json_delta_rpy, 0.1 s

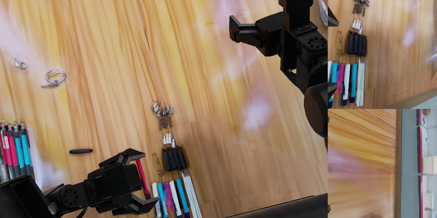R 456 -217 123, 79 14 -59, 15 -99 -3, 107. L 176 58 49, 7 -71 -70, -99 -10 1, 83. Camera 151 30 878, 19 -4 -98, -20 -98 0

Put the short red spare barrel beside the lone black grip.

{"left": {"position": {"x": 5.7, "y": 5.4, "z": -0.1}, "rotation": {"roll": -0.4, "pitch": 0.4, "yaw": -0.2}, "grip": 0.40}}
